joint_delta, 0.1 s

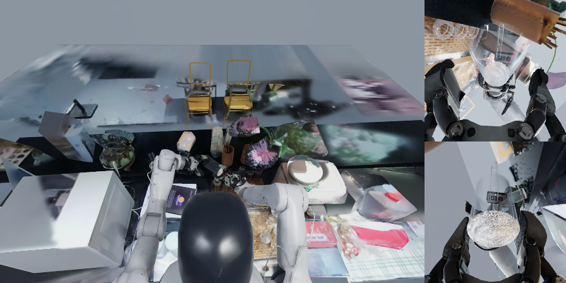R joints 35 -84 -81 -92 -173 -45 50, 587 -48 280, 72 69 -4, -32 29 -90, 63. L joints 22 -88 -81 -50 17 44 -77, 617 22 295, 25 -82 -51, 43 -38 82, 95. Camera -45 -8 1196, 68 -1 -73, -3 -100 -1

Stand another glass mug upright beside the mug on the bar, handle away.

R505457462499579507554459 L485466496557499470536501
